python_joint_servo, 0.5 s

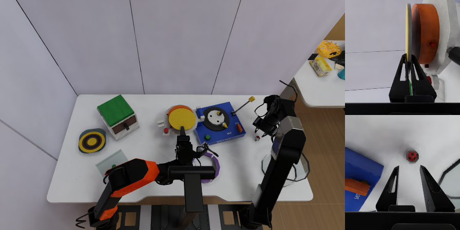R joints -13 121 -108 71 1 29, 361 -411 60, 2 -2 -100, -66 -75 0, 32. L joints -68 115 -57 -59 66 89, 327 -13 175, 100 0 -9, -9 0 -100, 5. Camera -81 49 943, 53 -2 -85, -1 -100 2
right.servo_j([-0.230, 2.120, -1.880, 1.241, 0.009, 0.500])
right.gripper.move(0.032)
left.servo_j([-1.190, 2.010, -1.000, -1.036, 1.146, 1.550])
left.gripper.move(0.005)

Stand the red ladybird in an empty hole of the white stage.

right.servo_j([-0.230, 2.116, -1.826, 1.193, 0.009, 0.502])
left.gripper.move(0.000)
